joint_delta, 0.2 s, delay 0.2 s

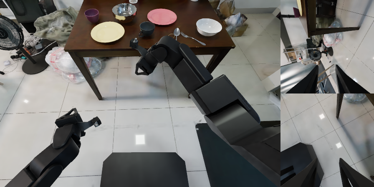R joints -36 6 33 -73 -39 32 76, 595 29 107, 13 52 -84, 90 -43 -12, 40. L joints -23 -35 -19 115 -48 -8 -46, 407 296 57, 85 25 -46, -44 -14 -89, 31. Torso joints 60. Base. Camera 218 26 548, 50 0 -87, 0 -100 0

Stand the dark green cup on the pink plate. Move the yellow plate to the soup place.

L500500500500500500500501 B520498498
